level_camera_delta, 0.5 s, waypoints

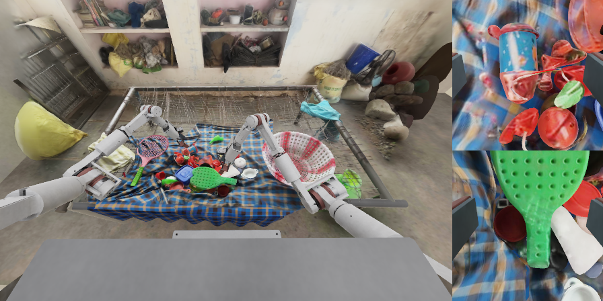R -27 676 421, -38 92 -5, 9 9 99, 73. L -255 732 634, 36 92 18, 43 0 -90, 78. Base. Camera 840, 0 79 61, 100 0 0

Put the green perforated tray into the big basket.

R556614503501494507485 B500500500
